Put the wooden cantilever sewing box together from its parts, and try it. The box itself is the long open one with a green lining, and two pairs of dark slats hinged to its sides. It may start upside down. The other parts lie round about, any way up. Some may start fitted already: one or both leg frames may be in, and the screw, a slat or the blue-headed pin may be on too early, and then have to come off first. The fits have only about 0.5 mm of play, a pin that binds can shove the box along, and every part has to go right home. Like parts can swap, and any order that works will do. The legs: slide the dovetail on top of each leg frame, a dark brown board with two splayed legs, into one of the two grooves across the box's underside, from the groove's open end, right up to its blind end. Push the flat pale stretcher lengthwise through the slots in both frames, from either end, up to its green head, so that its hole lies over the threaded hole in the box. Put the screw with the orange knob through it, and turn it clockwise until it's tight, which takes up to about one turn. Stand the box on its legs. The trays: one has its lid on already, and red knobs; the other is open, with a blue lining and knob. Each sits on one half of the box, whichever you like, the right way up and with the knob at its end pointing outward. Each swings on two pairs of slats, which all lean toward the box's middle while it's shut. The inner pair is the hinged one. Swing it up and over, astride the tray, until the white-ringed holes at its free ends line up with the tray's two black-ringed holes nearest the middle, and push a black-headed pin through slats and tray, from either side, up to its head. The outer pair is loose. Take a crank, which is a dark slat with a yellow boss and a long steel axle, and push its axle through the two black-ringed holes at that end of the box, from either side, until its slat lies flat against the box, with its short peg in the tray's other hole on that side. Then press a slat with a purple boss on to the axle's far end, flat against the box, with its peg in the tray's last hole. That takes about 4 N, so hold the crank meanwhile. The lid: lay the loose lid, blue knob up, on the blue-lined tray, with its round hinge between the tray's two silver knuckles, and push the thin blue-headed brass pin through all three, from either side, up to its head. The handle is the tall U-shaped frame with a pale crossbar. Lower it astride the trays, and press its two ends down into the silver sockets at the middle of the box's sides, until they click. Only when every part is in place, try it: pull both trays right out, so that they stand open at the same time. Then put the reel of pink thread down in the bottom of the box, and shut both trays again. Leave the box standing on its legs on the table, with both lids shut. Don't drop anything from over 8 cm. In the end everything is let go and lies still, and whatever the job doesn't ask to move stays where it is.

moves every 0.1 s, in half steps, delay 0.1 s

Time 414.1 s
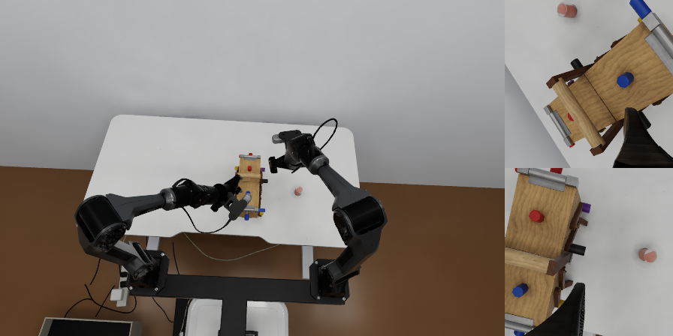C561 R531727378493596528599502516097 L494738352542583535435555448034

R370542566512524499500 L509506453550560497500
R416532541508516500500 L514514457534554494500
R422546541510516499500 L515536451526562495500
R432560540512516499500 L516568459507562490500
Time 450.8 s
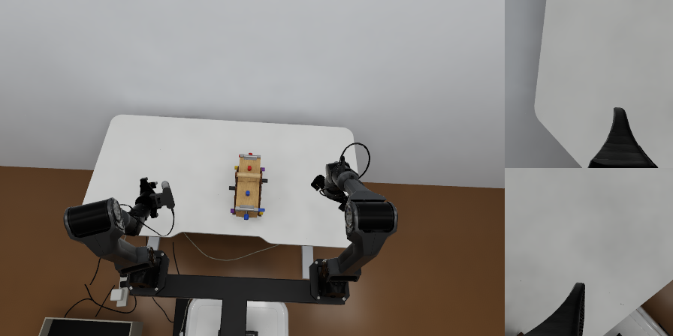C561 R579750356513599509571497429096 L418751363501572569520567429050

R502514492 L500506496
R502514492 L500506496
R502514492 L500506496
R502512492 L498506496
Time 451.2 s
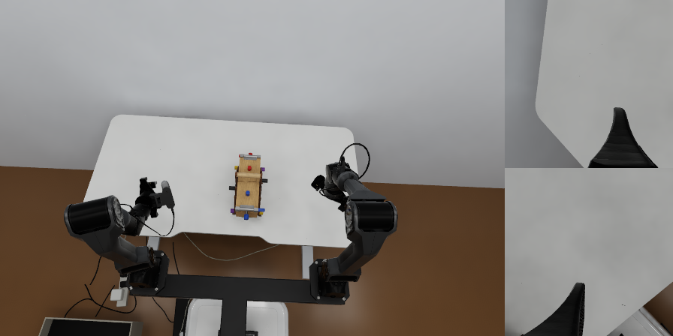C561 R579751356513599509570497429096 L418751363501572569520568429050

R502506496 L498504496
R502502498
hold
hold
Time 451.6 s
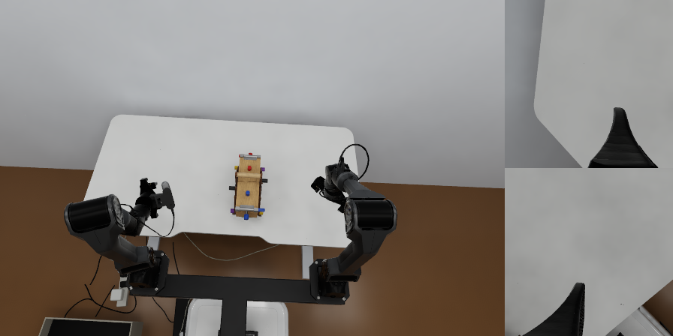C561 R579752355514599508570496428096 L418752362501573569519567428050

hold
hold
hold
hold
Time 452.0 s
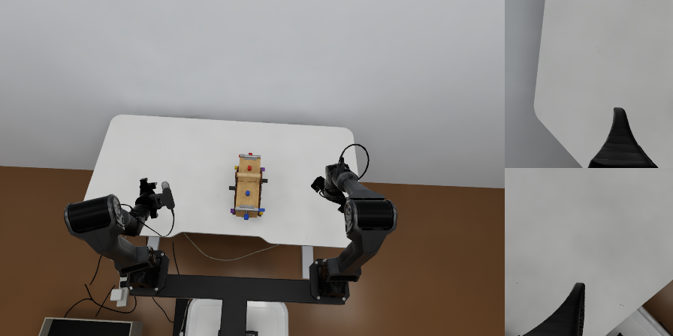C561 R579752355514599508570496429096 L418752362501573569519567428050

hold
hold
hold
hold
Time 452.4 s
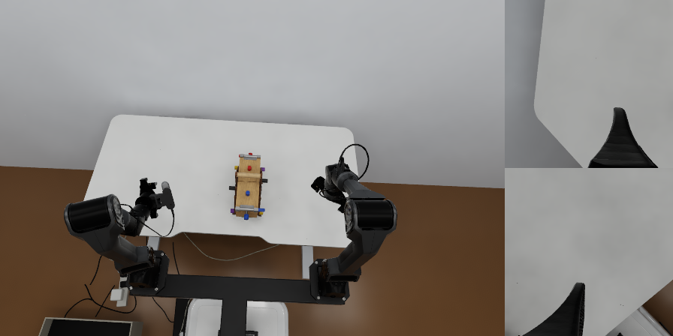C561 R579752355514599508570496429096 L418752362501573569519567428050

hold
hold
hold
hold
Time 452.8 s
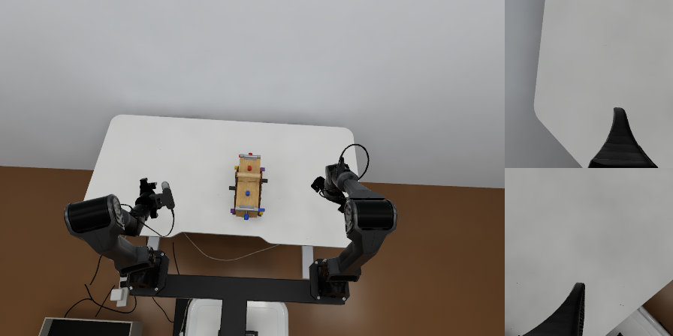C561 R579752355514599508570496429096 L418752362501573569519567428050

done
